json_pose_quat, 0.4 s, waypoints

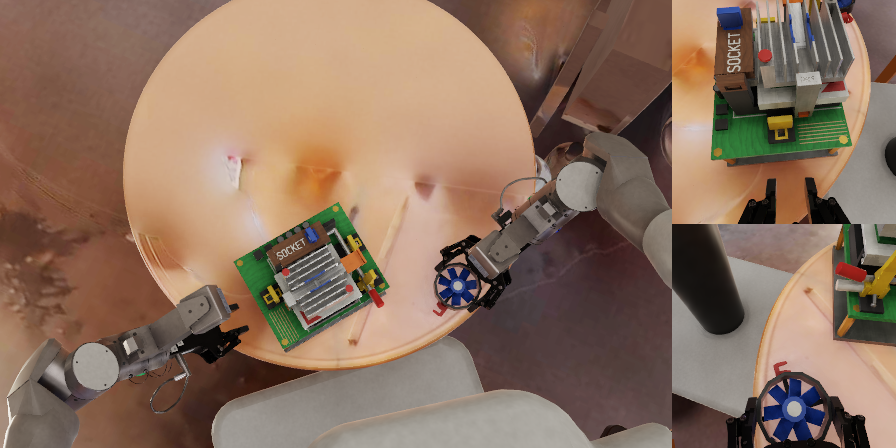R 255 -203 39, -24 67 -70, 94 34 0, 68. L 298 123 77, 11 -70 -71, -99 -15 0, 26. Camera 113 32 1304, 22 -7 -97, -30 -95 0
{"right": {"position": [0.255, -0.203, 0.039], "rotation": [0.314, -0.530, -0.756, -0.221], "gripper": 0.068}, "left": {"position": [0.298, 0.123, 0.077], "rotation": [0.248, 0.701, -0.602, 0.290], "gripper": 0.026}}

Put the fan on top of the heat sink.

{"right": {"position": [0.263, -0.168, 0.188], "rotation": [0.303, -0.562, -0.733, -0.236], "gripper": 0.054}}
